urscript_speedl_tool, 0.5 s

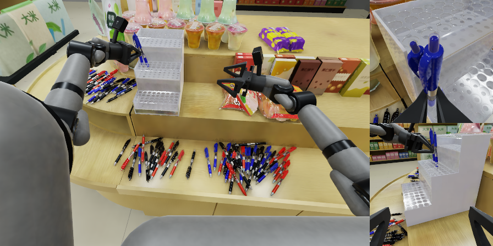R 136 338 558, -92 0 38, 38 1 92, 89. L -182 320 693, 59 38 71, 77 1 -64, 10. Base. Camera 661, 0 72 70, 100 0 0

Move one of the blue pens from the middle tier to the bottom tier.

speedl(in_tool([0.000, 0.000, 0.000, 0.00, 0.00, 0.00]), a=5) # right
rq_move(3) # right
speedl(in_tool([0.068, 0.018, -0.059, 0.06, 0.18, 0.08]), a=5) # left
rq_move(255) # left
set_base([0.000, 0.000, 0.000])
